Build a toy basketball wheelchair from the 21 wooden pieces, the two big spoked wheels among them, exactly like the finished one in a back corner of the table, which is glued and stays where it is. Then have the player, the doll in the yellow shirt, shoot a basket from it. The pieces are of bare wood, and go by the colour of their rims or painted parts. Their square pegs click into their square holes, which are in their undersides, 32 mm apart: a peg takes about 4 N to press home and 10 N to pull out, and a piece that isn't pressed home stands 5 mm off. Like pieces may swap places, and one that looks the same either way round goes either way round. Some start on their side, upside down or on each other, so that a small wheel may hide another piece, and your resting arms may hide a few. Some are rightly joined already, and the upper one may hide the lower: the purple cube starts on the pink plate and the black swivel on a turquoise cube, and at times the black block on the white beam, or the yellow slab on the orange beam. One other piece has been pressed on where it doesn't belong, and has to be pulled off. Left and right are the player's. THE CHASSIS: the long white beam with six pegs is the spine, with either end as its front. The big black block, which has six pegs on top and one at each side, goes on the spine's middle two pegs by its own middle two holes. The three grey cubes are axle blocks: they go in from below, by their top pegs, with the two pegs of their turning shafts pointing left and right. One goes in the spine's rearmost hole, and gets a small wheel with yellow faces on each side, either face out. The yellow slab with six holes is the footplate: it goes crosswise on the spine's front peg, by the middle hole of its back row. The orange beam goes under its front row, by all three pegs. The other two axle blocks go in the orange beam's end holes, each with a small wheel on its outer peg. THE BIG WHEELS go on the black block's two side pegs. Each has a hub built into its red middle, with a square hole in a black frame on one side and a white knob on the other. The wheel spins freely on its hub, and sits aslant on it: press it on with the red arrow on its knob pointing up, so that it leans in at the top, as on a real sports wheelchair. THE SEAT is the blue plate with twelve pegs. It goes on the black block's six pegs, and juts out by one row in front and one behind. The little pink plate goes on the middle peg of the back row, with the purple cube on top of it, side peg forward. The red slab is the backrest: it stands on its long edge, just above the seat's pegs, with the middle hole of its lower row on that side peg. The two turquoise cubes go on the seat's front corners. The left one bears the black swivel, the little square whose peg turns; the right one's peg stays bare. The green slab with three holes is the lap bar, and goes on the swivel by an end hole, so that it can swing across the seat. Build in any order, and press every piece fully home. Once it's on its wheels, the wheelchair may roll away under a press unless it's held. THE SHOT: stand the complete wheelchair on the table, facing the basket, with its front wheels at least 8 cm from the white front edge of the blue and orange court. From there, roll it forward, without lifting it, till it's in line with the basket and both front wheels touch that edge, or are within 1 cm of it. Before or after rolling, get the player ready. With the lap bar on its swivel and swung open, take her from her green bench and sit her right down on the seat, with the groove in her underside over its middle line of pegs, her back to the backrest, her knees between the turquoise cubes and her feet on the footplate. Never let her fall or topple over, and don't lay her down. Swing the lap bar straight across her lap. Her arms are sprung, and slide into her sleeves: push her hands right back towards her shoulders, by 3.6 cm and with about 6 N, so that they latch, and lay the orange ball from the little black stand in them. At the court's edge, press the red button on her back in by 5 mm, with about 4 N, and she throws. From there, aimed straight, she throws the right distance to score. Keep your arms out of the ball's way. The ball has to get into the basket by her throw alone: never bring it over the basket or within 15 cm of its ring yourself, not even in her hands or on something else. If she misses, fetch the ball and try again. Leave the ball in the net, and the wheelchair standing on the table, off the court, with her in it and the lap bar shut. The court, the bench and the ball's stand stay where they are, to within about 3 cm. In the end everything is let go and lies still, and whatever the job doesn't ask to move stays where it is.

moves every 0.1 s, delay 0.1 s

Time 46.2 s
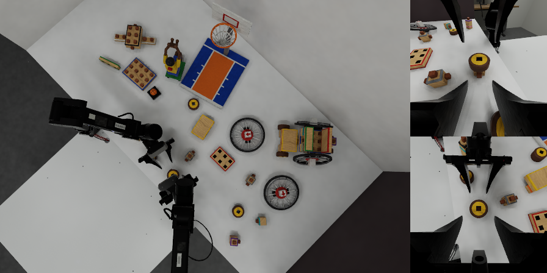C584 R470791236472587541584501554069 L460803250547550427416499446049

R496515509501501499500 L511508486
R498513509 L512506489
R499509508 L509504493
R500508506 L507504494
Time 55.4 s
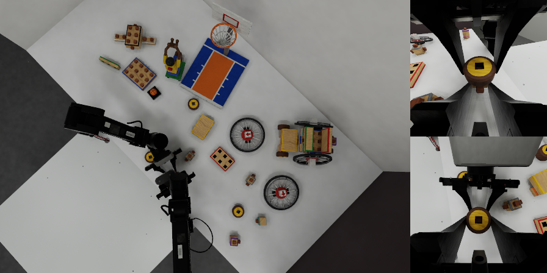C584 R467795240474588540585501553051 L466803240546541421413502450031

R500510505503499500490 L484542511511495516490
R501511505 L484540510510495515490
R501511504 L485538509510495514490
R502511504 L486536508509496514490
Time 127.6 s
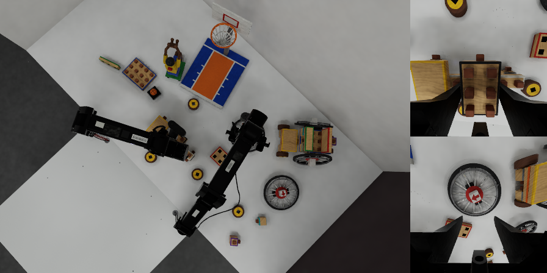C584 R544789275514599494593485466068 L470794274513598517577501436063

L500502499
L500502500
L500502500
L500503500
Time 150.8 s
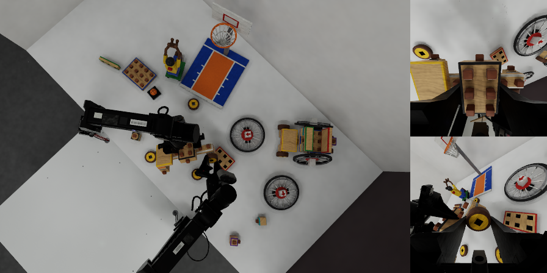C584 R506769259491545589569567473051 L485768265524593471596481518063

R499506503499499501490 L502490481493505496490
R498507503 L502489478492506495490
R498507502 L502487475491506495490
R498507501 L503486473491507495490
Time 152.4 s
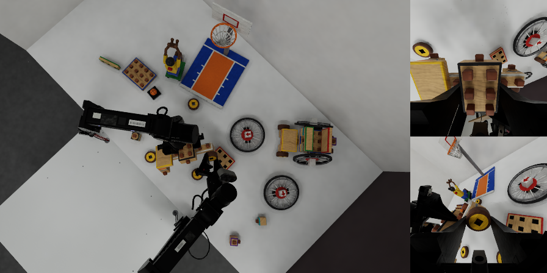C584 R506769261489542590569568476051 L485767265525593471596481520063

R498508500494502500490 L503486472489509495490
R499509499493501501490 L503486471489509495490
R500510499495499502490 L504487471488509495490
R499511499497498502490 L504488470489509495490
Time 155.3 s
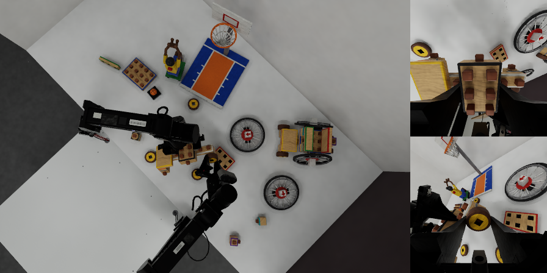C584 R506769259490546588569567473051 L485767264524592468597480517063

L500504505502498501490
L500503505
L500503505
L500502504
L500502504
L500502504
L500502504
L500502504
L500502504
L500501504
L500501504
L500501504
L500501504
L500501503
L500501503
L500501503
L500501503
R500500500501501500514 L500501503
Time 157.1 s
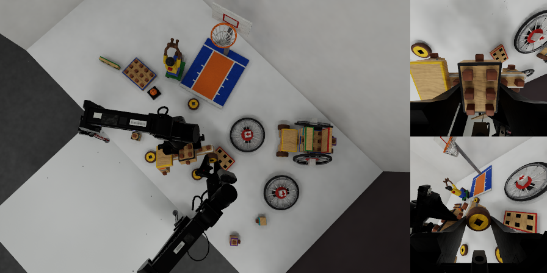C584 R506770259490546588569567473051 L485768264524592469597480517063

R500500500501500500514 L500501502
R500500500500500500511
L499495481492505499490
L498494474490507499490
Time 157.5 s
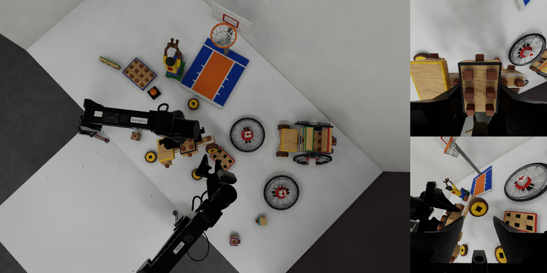C584 R506770259490546588569567473064 L485769271525595479595480522063

L498495480492506499490
L499496490495503499490
R502496494 L499499498497502500490
R503493487 L499500502
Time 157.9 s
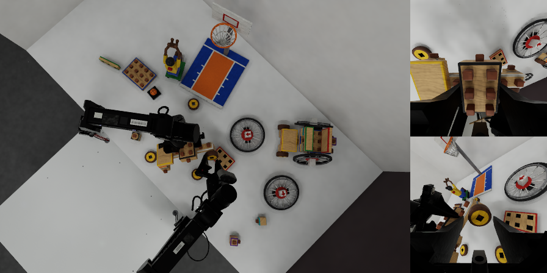C584 R506769259490546588569567473064 L485769266524593472596481518063

R500494480497499501500 L500503514499499500490
R497497477494498501500 L500506523499498500490
R489517485483495501500 L503503536499493499490
R482535494473492501500 L506500542499490499490
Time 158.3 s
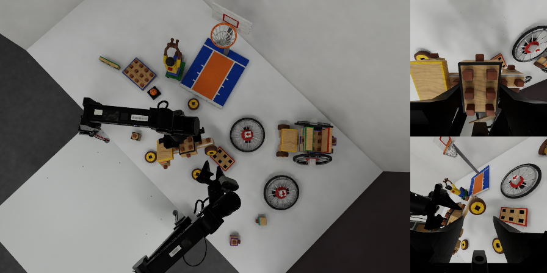C584 R507767253490551586569566469064 L485771273524593472596482522063

R480546494466491498500 L507497547499487499490
R480546491464489494500 L506496548499487500490
R481540485464487490500 L503495550499486500490
R483536481465485488500 L500497549499486501490
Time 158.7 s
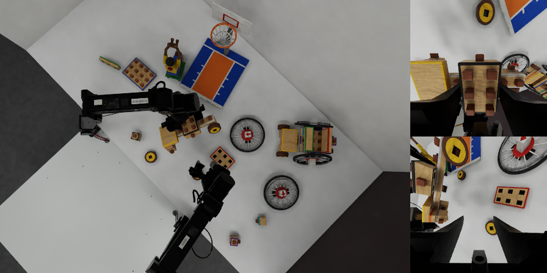C584 R498782251481581555576548456064 L487770292530593477591480537063

R487529477467483485500 L497499547499486501490
R490524475469481483500 L496498546499486501490
R494520478474482484500 L496498534499490501490
R498518482479485486500 L497499522499493500490
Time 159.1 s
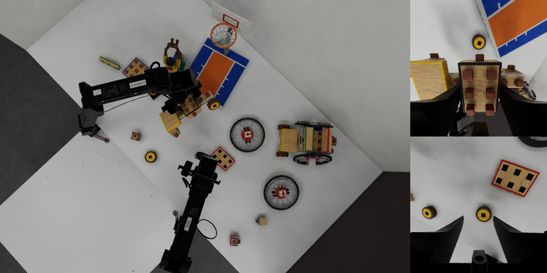C584 R492793245490598514592515463064 L486769311533593482582481553063

R501512488488492491500 L498500507499497500490
R502506493495497496500
R502503495
R501503496
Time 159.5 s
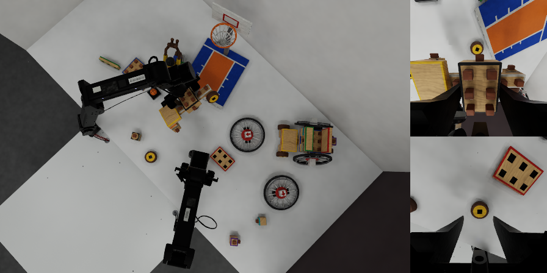C584 R492796242498600501596502472064 L486769315533593484580481557063

R501502496
R501502496
R501502496
R501502496
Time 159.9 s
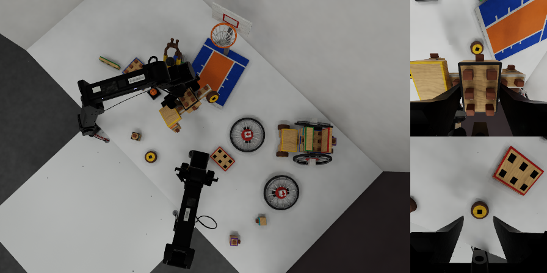C584 R492797242498600501596502472064 L486769315534593483580481557063

R501502496
R501501497
hold
hold
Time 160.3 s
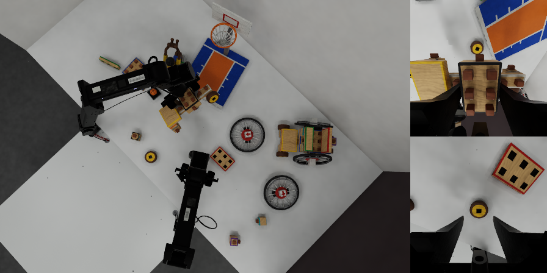C584 R492797241499600500596501472064 L486769315534593483580481557063

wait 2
R500515500
R500530500
R500529502
R501520505
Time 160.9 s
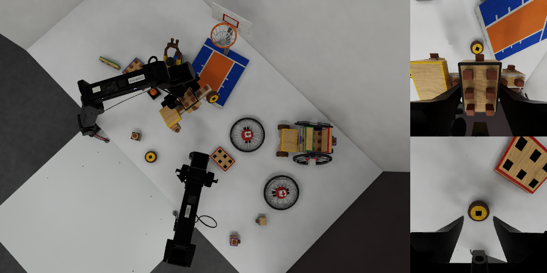C584 R492804240498600498596501472064 L486769315534593483580481557063

R501513504
R501510503
R501505502
R500502502
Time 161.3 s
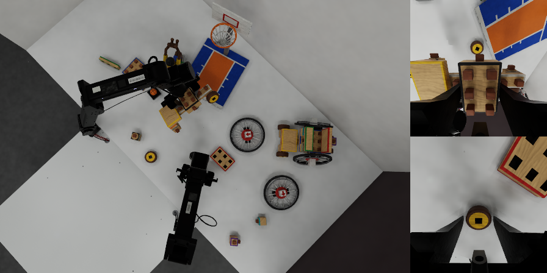C584 R492809240499600499596501472064 L486769315534593483580481557063

hold
hold
R500500501500499500460
R500500501500499500460
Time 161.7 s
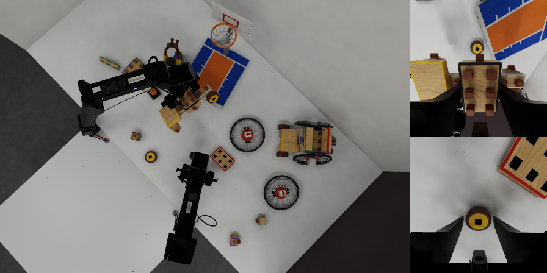C584 R492809241499600499596501472057 L486769315534593483580481557063

R500500501500500500460
R500500501500500500460
R500500501500500500460
R500493501 L498500494499502501490
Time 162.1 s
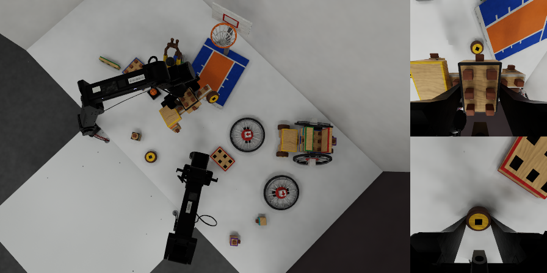C584 R492809241499600499596501473051 L486769315534593483580481557063

R499485502501499500490 L495500488497503501490
R492477510509494502490 L487498472493507502490
R486473516517489504490 L482497462490510503490
R478469525526482506490 L483497464490509502490
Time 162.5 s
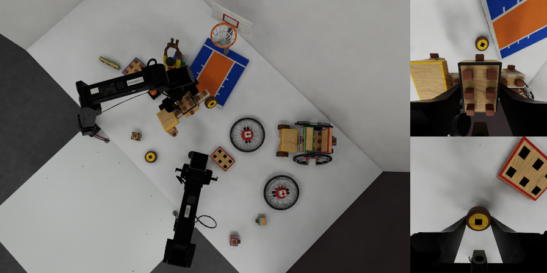C584 R490802244498600510598504479051 L482768306531592474584487552063

R474468530531478506490 L485498472492507502490
R471465528533475505490 L492499486496504501490
R471461526534474503490 L496499494
R470455521535474501490 L498500498
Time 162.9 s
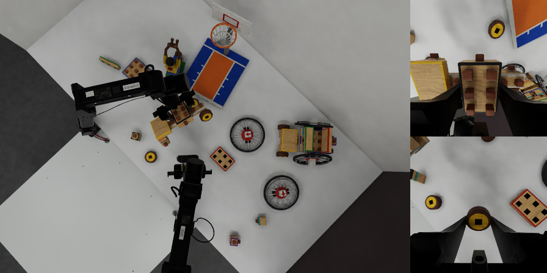C584 R481789254484587546599512512051 L479768299528590467587491548063

R469452517536474499490 L498500499
R471456513533476498490
R473460510530478497490
R481476508520486498490
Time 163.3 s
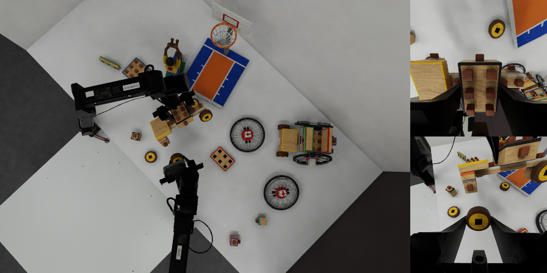C584 R472776258470566569591500540051 L479768299528590467587491548063

R487489508511493499490
R494496505504497500490
R498496503
R499497502
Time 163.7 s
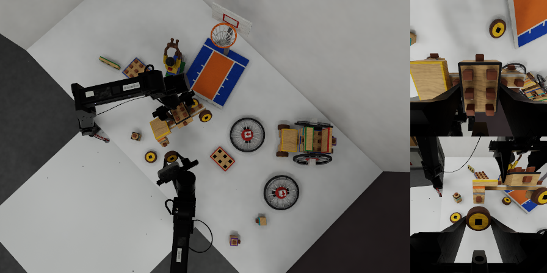C584 R468772260464558573587493549051 L478768299527590466587491548063

R499496501
R499496501
R499497501
R499497501
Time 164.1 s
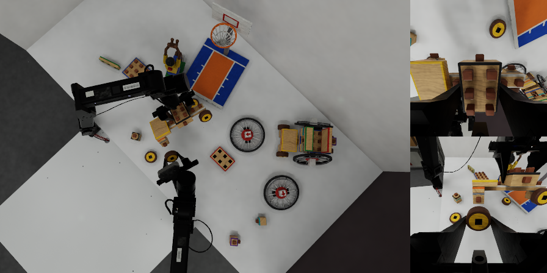C584 R468772261464557574587492549051 L478768299527590466587491548063

hold
hold
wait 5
R498499503
R497499506501500501490
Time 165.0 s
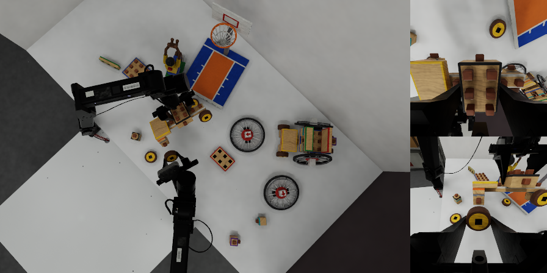C584 R467771261463556574587492549051 L478768299527590466587491548063

R495498510
R493497513502501500490
R494497513
R496497512502501500490
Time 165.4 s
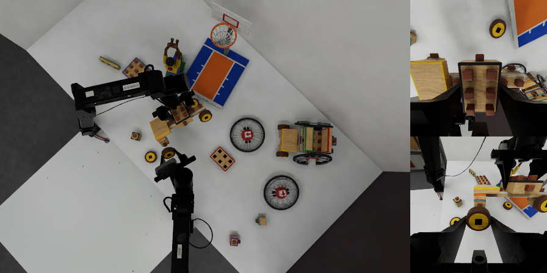C584 R465770265462555575586492550051 L478768299527590466587491548063

R497498509
R498498507
R499500505
R500501504
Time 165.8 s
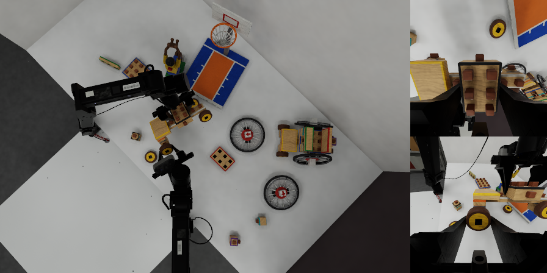C584 R463769268462553575586491550051 L478768299527590466587491548063

R501502502
R501502501
hold
R501502501
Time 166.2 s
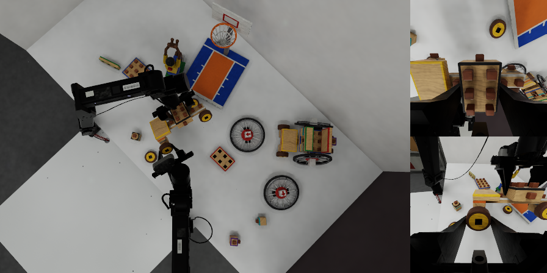C584 R463769268462553575586491550051 L478768299527590466587491548063

R501502501
R500502501
hold
hold
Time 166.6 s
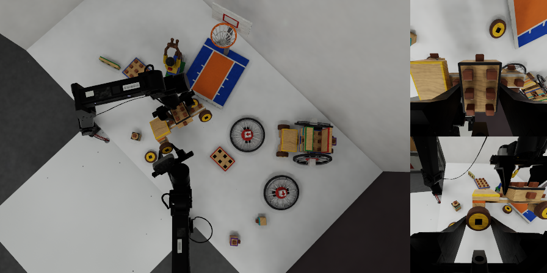C584 R463769268462554576587491549051 L478768299527590466587491548063

R500502501
R500502501
R499502501
R499502502
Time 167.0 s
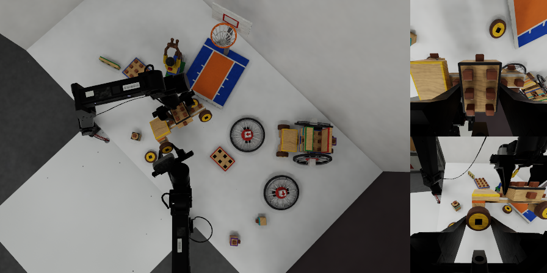C584 R463770269463554576587491549051 L478768299527590466587491548063

R499502502
R499502502
R499502502
R499501503
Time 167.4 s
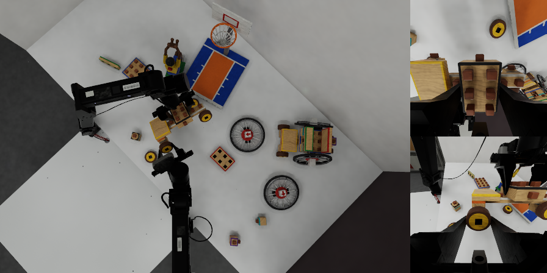C584 R463770270463554576587491549051 L478768299527590466587491548063

R499501502
hold
hold
hold
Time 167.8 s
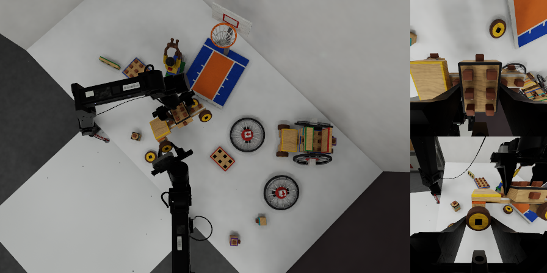C584 R463771270463554576587491549051 L478768299527590466587491548063

R499503502 L501496494498501499490
R498506503 L502493488495501498490
R497508504 L503489482493502497490
R497510504498500500490 L504485477490502496490
R498508503 L504486478489502497490
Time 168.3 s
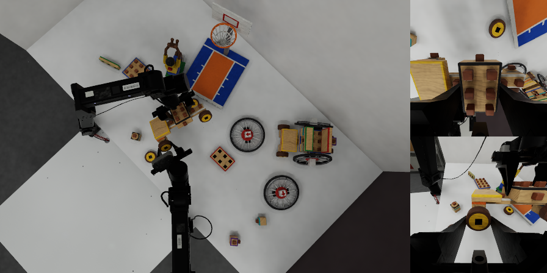C584 R461772271462553576586491550051 L478767299527590467588490546063

R499506501 L504487479489501497490
R500505500 L504487477488502497490
R500506499 L505488477488502497490
R500506499 L504488477488501497490
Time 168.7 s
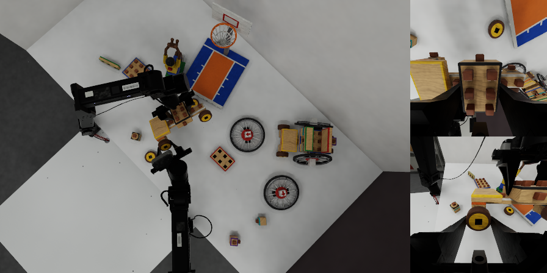C584 R461772272462553576587491549051 L478767299528590467588490546063

R500506499 L504488477488501497490
R501504498 L504491482490501498490
R501502497 L503494485492500499490
R502501496499500499490 L502495488493500499490
R502500496 L502497491494500499490
R502500497 L501499494496500500490
R502500498 L501500496497499500490
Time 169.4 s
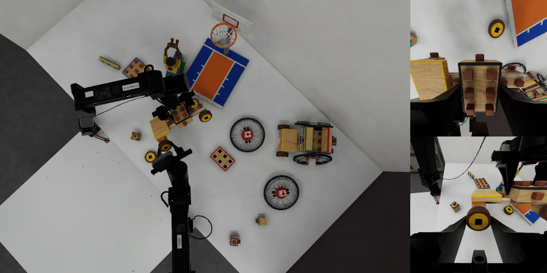C584 R462771271462553576587491549051 L478767299527590467588490546063

R502499498 L501501498498499500490
R502498498500500500490 L500502499499499501490
R501497499
R500498500
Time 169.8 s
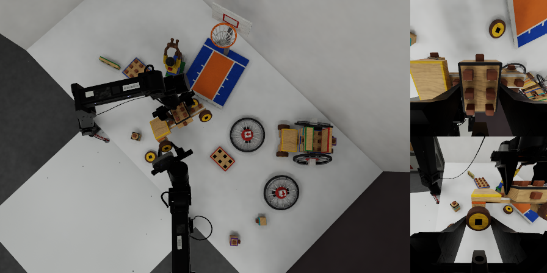C584 R462771270463553576587491549051 L478768299527590467587491548063

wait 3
R501498498
R502497497
R501497498
hold
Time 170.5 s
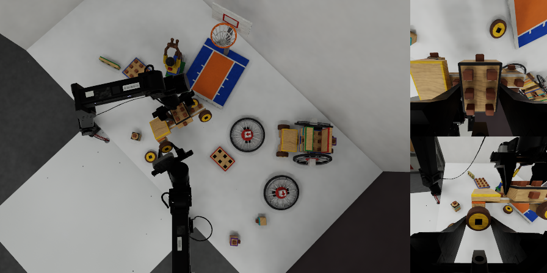C584 R463771270462553576587492549051 L478768299527590466587492548063

hold
hold
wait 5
R501498498
R503496495
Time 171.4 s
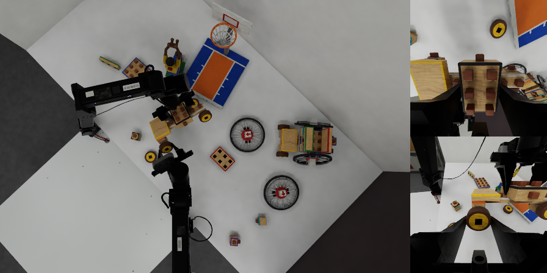C584 R463771269463554576587491549051 L478768299527590466587492548063

R502498496
R500502497
R499505497
R499505498
